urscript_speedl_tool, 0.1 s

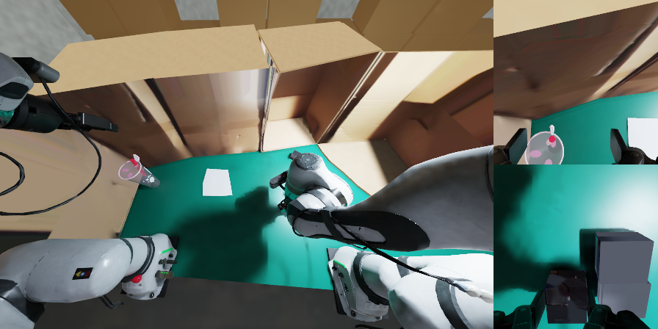R 185 675 124, 8 99 -15, 87 0 50, 49. L -441 316 289, 4 88 48, 100 -2 -6, 89. Camera 708, -2 89 46, 100 2 0

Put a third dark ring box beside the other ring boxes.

speedl(in_tool([-0.007, 0.007, -0.089, 0.02, -0.02, 0.09]), a=5) # right
rq_move(110) # right
speedl(in_tool([0.000, 0.000, 0.000, 0.00, 0.00, 0.00]), a=5) # left
rq_move(0) # left
